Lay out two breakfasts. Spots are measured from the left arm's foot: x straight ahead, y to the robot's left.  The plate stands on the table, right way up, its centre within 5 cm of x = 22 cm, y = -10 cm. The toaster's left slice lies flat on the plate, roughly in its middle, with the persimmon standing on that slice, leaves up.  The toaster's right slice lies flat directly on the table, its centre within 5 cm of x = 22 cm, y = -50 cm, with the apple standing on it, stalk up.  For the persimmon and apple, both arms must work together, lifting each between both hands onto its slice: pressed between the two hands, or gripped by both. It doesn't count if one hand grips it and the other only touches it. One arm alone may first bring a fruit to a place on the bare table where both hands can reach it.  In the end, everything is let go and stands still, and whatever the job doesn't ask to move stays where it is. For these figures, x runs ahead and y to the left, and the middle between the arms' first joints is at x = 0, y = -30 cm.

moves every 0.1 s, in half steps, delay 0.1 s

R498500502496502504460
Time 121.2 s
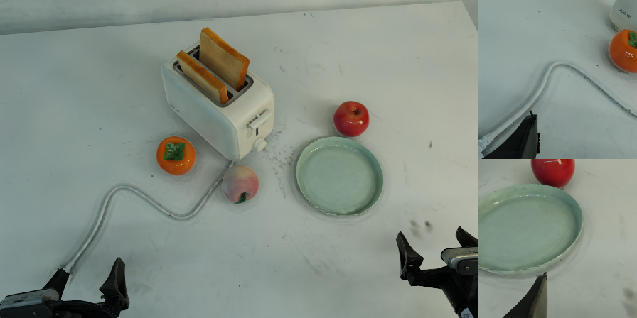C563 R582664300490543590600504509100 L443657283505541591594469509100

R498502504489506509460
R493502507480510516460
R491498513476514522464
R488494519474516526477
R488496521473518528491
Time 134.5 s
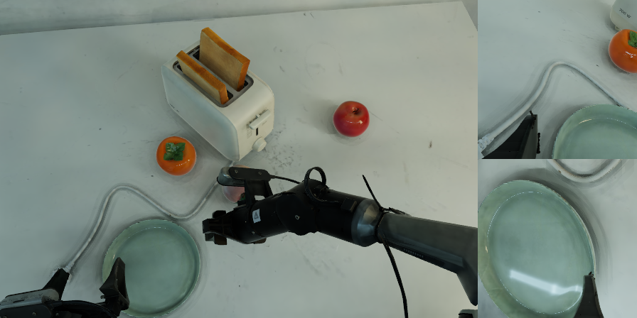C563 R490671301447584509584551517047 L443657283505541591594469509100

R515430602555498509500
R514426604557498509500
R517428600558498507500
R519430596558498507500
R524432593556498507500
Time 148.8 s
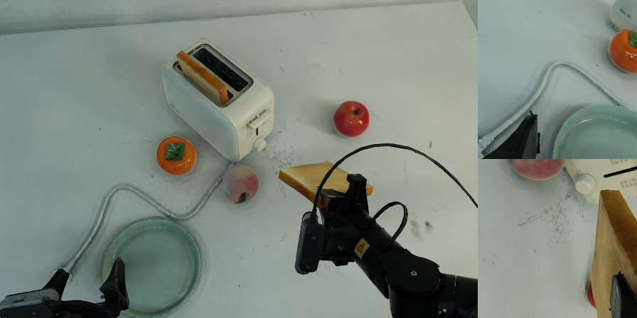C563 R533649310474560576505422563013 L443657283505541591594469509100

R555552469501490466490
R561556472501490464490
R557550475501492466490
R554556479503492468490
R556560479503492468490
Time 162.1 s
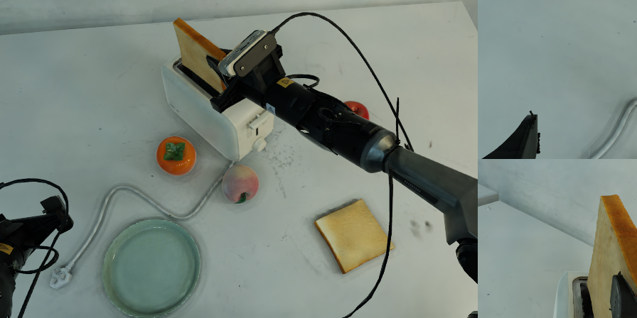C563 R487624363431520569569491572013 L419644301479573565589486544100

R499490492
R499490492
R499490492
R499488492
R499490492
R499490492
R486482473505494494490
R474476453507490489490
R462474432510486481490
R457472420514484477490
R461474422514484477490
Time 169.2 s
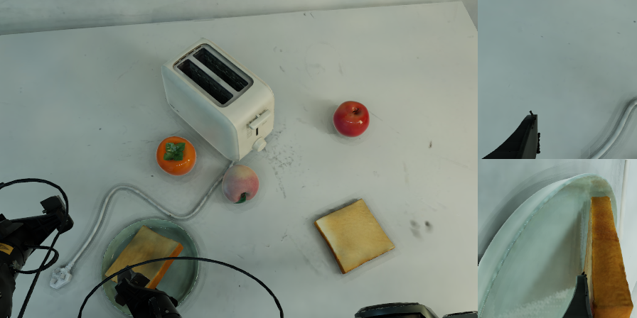C563 R453674280444556561452418532063 L419644301479573565588486544100

R504500502500502500530
R504500502500502500513
hold
hold
hold
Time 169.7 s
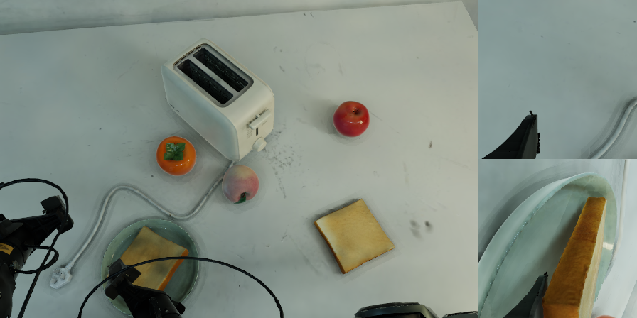C563 R453674280444556561452418532099 L419644301479573565589486544100

hold
R508498499
R513498495
R521496488
R526492482
R524488480
R514488481
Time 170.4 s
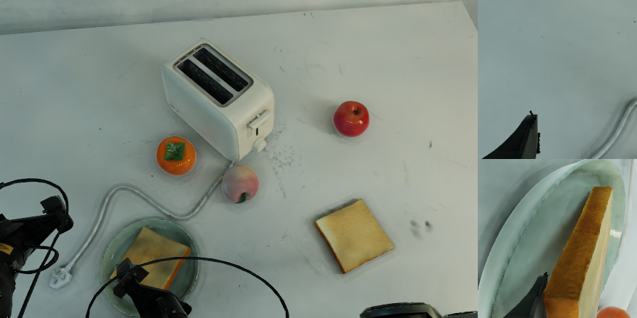C563 R456675281446557562452419533099 L419644301479573565588486544100

R512488483
R514488483
R516488483
R516488481
R514488481
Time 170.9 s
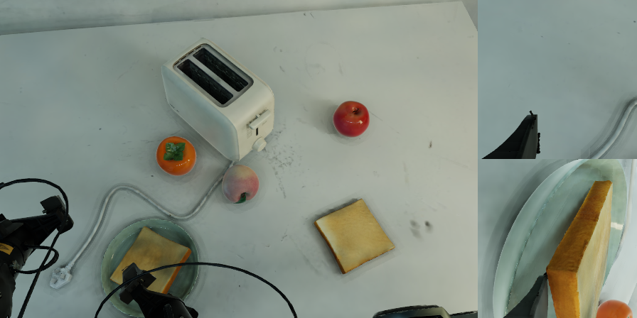C563 R459674278446557562453419533099 L419644301479573565588486544100

R509490485
R505492488
R503494492
R503494492
R503494492
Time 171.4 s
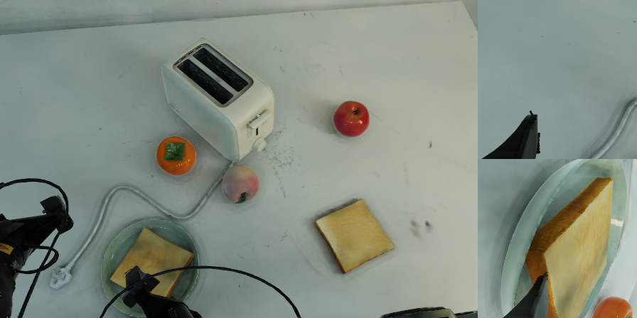C563 R460673277446557562453418533099 L419644301479573565588486544100

R503494492
R501494492
R501492492
R501492492
R501492492
R501492492
R501492492
R501496494
R502498496
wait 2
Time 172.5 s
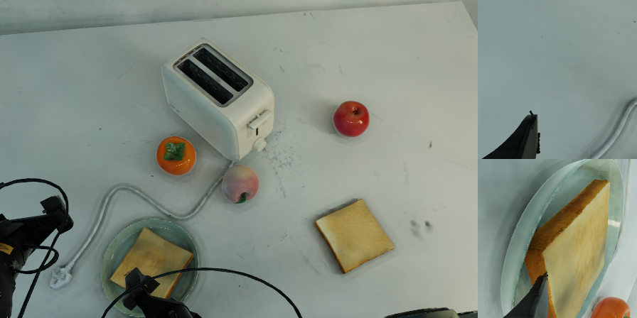C563 R461672276445556562453418533099 L419644301479573565588486544100

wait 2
R517494510498504502500 L511504511496504498500
R536488519496510504500 L522508522492508497500
R555482531493518505500 L539512536486514495500
R567476538493524509500 L548516545482516496500
R576476545491526509500 L554518549480518496500
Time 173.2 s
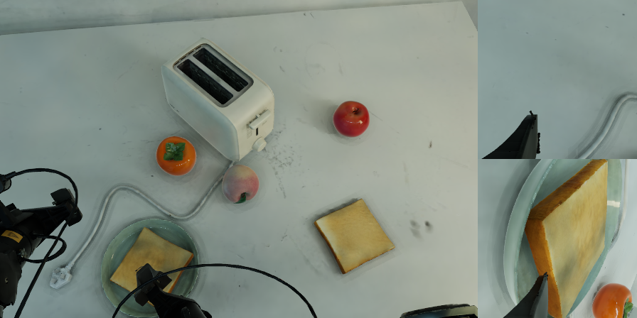C563 R466670278447556563456418535099 L424645305484576563590485540100

R580478548489528511500 L556518549480516498500
R582480548489528511500 L558520548478516498500
R580480546489528511500 L558520548478516500500
R582480544489528511500 L558518546480516500500
R582480544489528511500 L560520546482514502500
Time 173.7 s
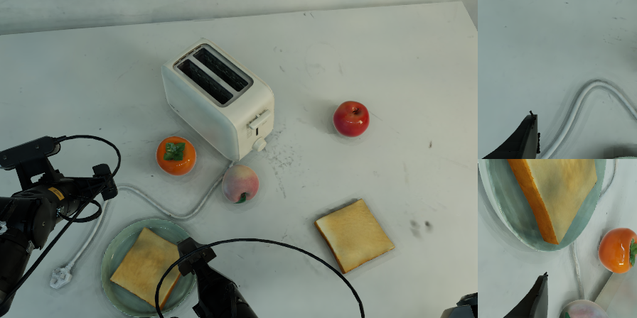C563 R482663287453556569468417546099 L436650316494585552594488531100

R582480544489528511500 L560520544482514502500
R582482544491528511500 L560520544482514502500
R582482544491528511500 L560518542482514504500
R582482544491528511500 L562518542482512504500
R582482544491528511500 L563520540482512504500
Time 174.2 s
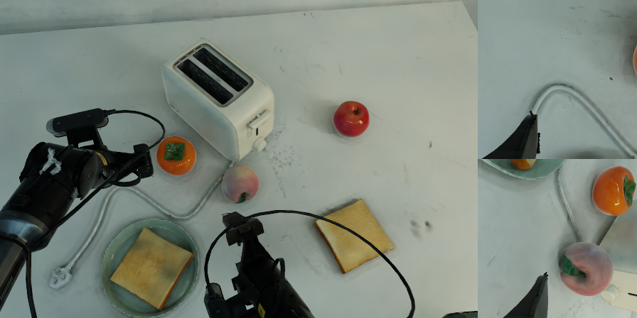C563 R498658295461556573483418554099 L449654327499591541597491521100

R582484544491528513500 L561520540484512504500
R582484542491528513500 L561520540484512504500
R558492529493520509500 L540512524490506503500
R558492527493520507500 L542514522488506503500
R565492530493522509500 L548516527488508503500
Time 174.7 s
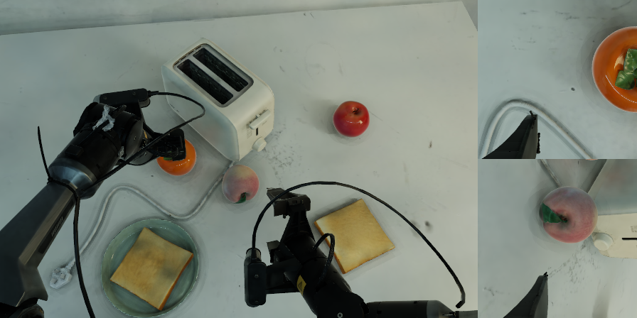C563 R513653303468556576499419559099 L461658336500595532599495514100

R577488537493526511500 L561518534486510503500
R583488538493528513500 L544514520490508503500
R585486538493528513500 L524506504492504501500
R585488536493528513500 L507502495
R556494523495518508500 L503498494
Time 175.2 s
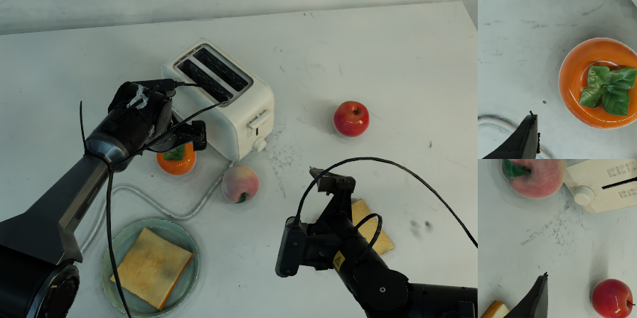C563 R529649310476556580517422560099 L469661341500596526599497510100

R554494519495518508500 L501500494
R562492522495520512500 L501500494
R576490527495524514500 L501500494
R552496519495516510500 L501500494
R549496517495516510500 L501500494
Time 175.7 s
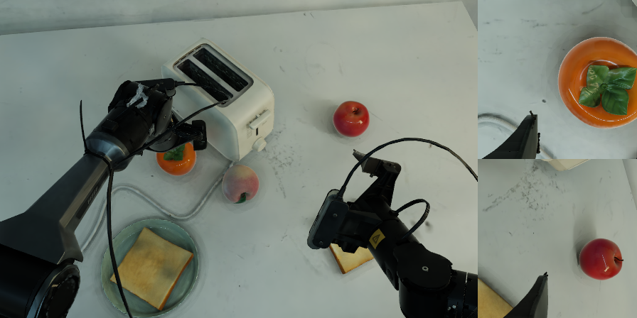C563 R543645316485555582532424557099 L469661341500597526599497511100

R556492519495520512500 L501500494
R570488523497524516500
R574488521497526516500
R576486521499526516500
R569486518499524516500
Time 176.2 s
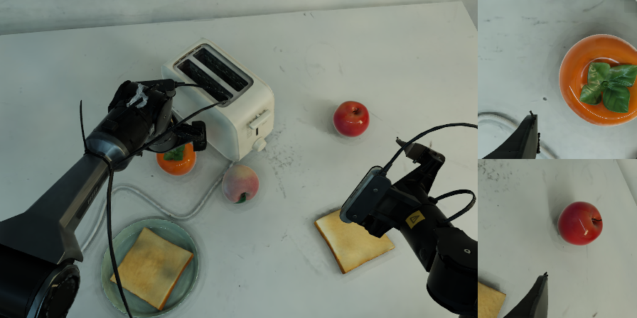C563 R558642321495555584547427550099 L469661341500597525599498510100

R571486519501524516500
R567486516501524516500
R559486516501522514500
R535490511501514510500
R527490513503510510500
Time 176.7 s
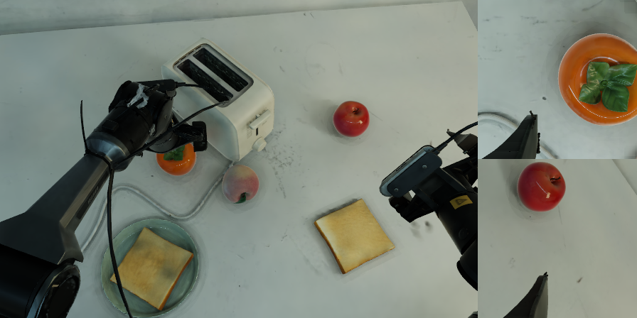C563 R575640324507555583562432539099 L469661341500597525599498510100

R523486514503510510500
R523486514503510510500
R517486512503508510500
R511486511505506511500
R509486511505504509500
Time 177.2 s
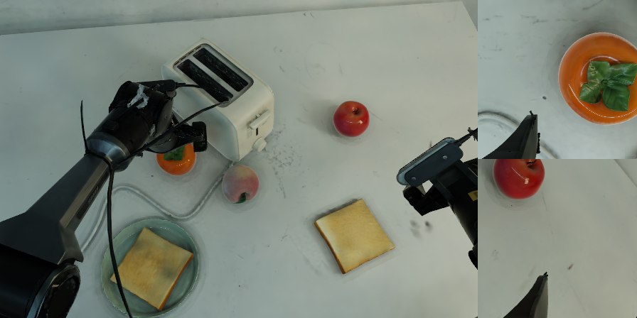C563 R581639325513555583567434533099 L469661340500597525599498510100

R507486511505504509500
R507486511503504508500
R507486513503504508500
R503486512503502506500
R497488510503500506500
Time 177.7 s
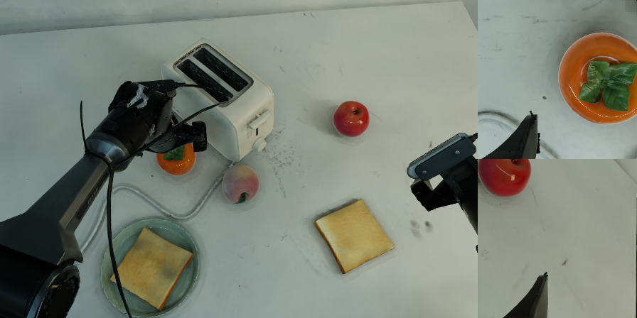C563 R585638326515554582571436529099 L469661340500597525599498510100

R493490509504498504500
R491490509504498504500
R491490509504498504500
R491490509504498504500
R491490509504498504500
R491490509504498504500
R491490509504498504500
R493492507
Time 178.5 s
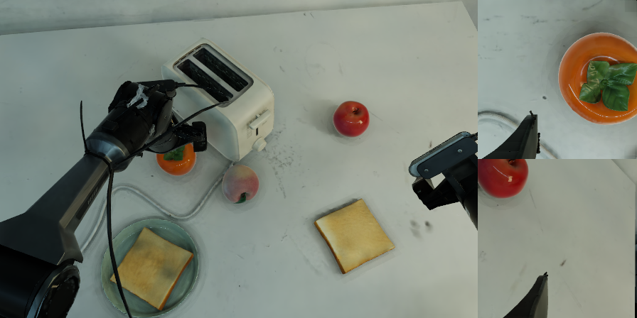C563 R585637326515554583571436529099 L469661340500597525599498510100

R495496506
hold
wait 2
L501514506
L503528512
L504552522
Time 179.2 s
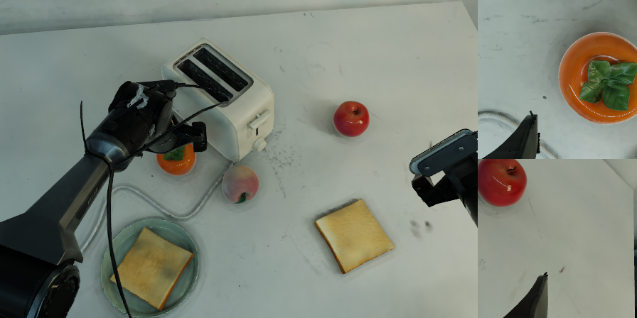C563 R584636327514553584572436528099 L469661340500597525599498510100

L505568529
L504562526
L500554524
L498546522
L498544522
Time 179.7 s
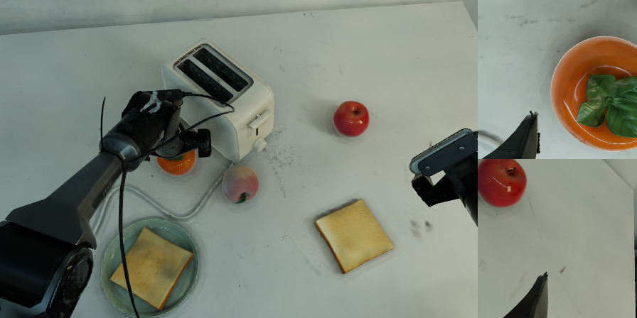C563 R584636327514553584572437528099 L471671343500597524600498509100

L496538520
L494534518
L495524516
L495524516
L493524515
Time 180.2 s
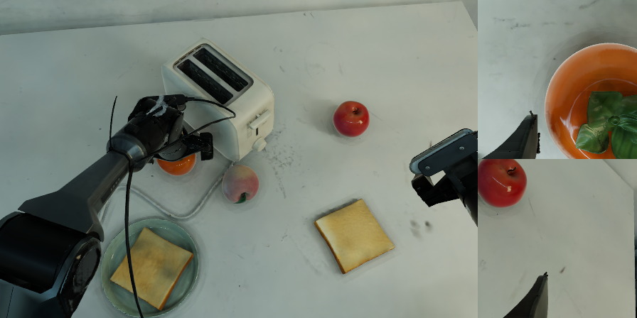C563 R584636327514553584572437528099 L471677344501597524600497508100

L493524515
L493526515
L493522513
L493516511504498502495
L493512509504498502495
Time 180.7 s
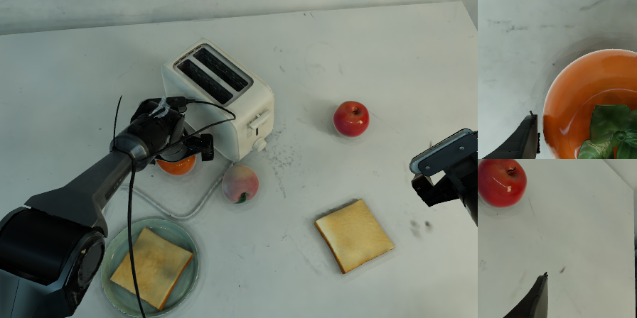C563 R584636327514553584572437528099 L471680345501597524600497509099

L493508509504498500490
L493508509502498500490
L493506509502498500490
L495506510502500500490
L495506510502500500490
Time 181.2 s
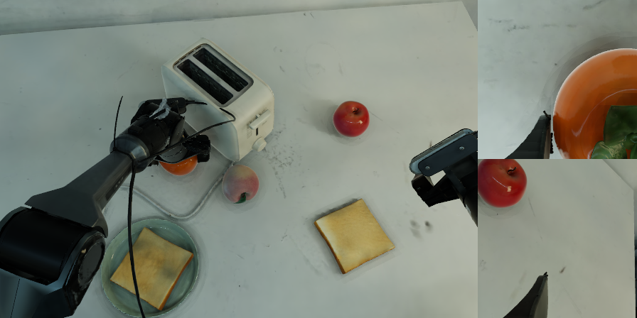C563 R584636327514553584572437528099 L471680345500597524600497509083

L495506510502498500490
L495506510502498500490
L495506510502498500490
L495506510502500500495
L495506510502500500495
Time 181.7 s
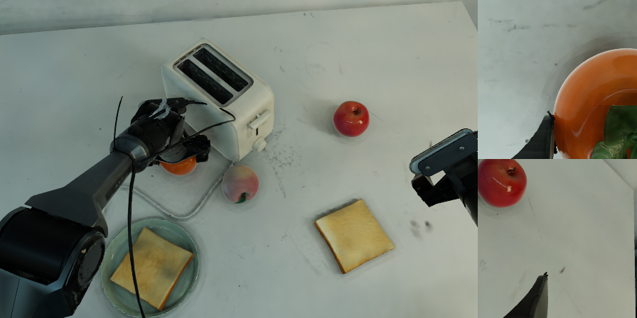C563 R584636327514553584572437528099 L471680345500597524600497509080

L495506510502498500495
L495506510502498500505
L495506510
L495506510
L495506510
L495506510
L495506510
L497506508
L497504506
L498504502
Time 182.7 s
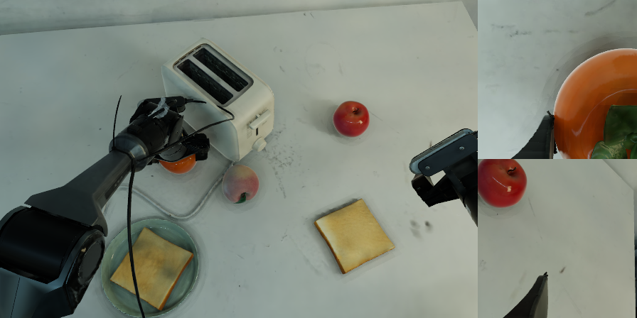C563 R584636327514553584572437528099 L470680346501597525600497510080

L498506500
L498506500
L498504500
L498506500
L498506500
L498504500
L498504500
L498504500
R490506495497496506500 L498490498
R479514490497490512500 L498474498
R461532482492484519500 L506452480500496502500
R448548479490478525500 L514432461498490500500
R452546479492480521500 L514432459500488500500
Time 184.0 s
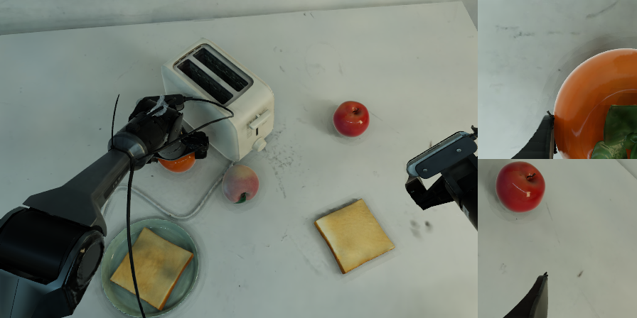C563 R580639326505556582575444534099 L470678346500597525599497511080

R450548479492482521500 L525438448500486500500
R448550479492482521500 L532448437500482500500
R444556477492480521500 L539452425498480500500
R457540482495484516500 L527464442498484502500
R456540480495486516500 L529464442498484502500
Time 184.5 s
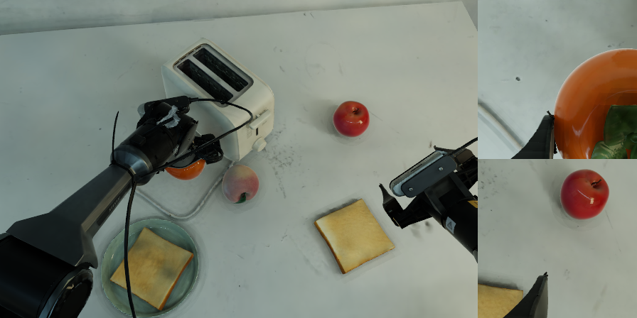C563 R570649322486561578579459546099 L476668336498597525598496522080

R448546475494484518500 L534464439500482502500
R438554470494482522500 L543458430500478502500
R452544477495484516500 L531466445500482502500
R450542473495484516500 L526476438498478502500
R443542467494484518500 L527482430498474502500
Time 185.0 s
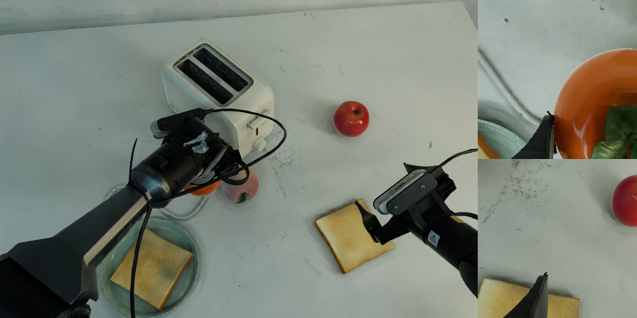C563 R560657318471560574579471554099 L484662326495597524594497533080

R434548458492482521500 L532486419498470500500
R438546456492484519500 L532500415498470500500
R442540454492486519500 L532512417498470500500
R446534455494488520500 L532520419498470500500
R465524467497494512500 L517512443500478502500
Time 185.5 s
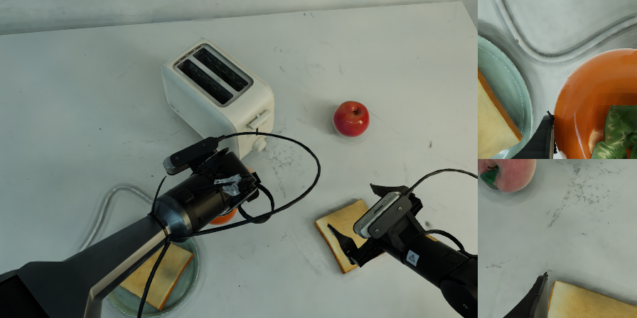C563 R547664310455558567575484564099 L492663312491597521586497550080

R471520469497496508500 L523516452500482502500
R471520467497496506500 L534526455500484504500
R467524461495494506500 L547538448500484504500
R482520472 L534532459500488504500
R479522468496496504500 L529536465502490502500
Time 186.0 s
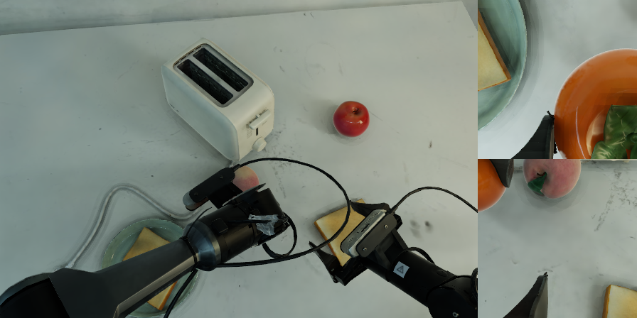C563 R539667303446556563573493568099 L500669303488597520579497561080

R470524457496496504500 L529546467502492502500
R459526448496496502500 L523560470502494502500
R459524448494500497500 L516566477
R454520450496504496500 L505544488
R444512451498506496500 L501520494
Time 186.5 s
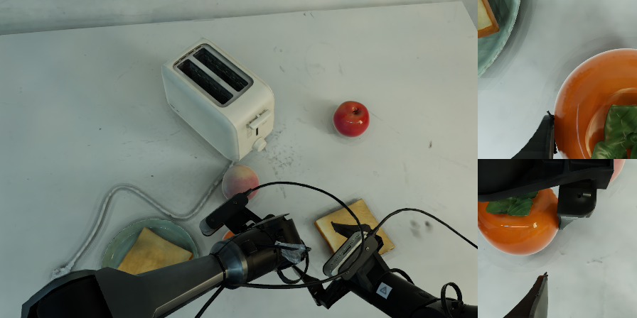C563 R530671294443557560572498570099 L505680298486597520576498565080

R448508457500506498500 L498504496
R453506466500506500500 L497504494
R460506474500506502500 L497504494
R464506479 L497506494
R469506483502504502500 L495506493
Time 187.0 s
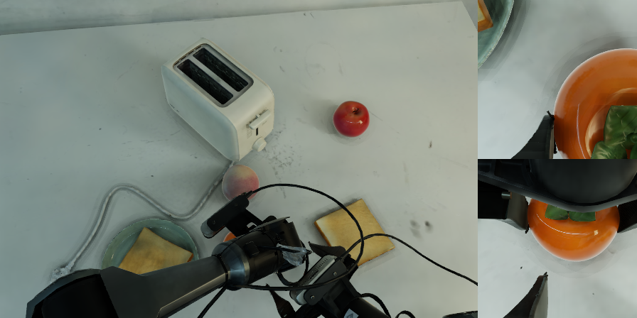C563 R520673286447558561574498567099 L505681298487597520576497565080

R475504486 L495504493
R481504488500502502500 L497504494
R485502489 L497504494
R485504489 L497504494
R485504489502500502500 L497504494
